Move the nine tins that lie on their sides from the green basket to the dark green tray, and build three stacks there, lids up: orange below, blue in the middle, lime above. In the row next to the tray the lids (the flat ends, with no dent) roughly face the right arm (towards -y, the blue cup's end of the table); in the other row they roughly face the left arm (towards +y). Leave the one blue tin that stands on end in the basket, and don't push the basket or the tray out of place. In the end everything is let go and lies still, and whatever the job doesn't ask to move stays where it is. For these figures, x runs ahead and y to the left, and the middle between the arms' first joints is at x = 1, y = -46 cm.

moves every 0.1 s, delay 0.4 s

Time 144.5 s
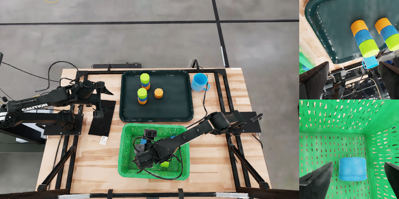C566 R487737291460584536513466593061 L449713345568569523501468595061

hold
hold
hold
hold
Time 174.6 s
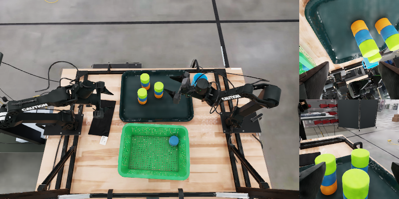C566 R520712369410513541542502591079 L449713345568569523501468595061

done
